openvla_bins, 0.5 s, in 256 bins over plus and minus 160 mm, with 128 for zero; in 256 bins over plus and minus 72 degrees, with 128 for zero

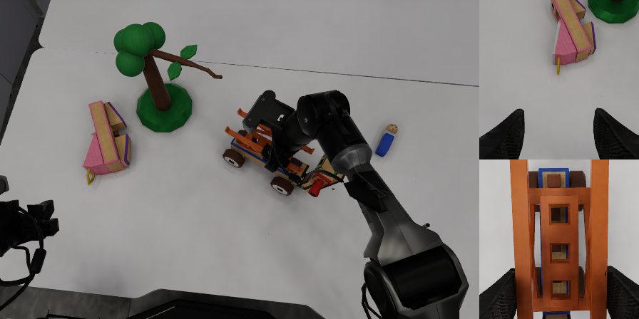R 74 -28 785, -23 20 95, 53 -80 29, 58. L -338 78 630, 0 -26 97, 100 1 0, 49. Camera 870, 0 -35 -94

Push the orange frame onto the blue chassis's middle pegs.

126 131 134 128 128 128 118 128 128 128 128 128 128 128
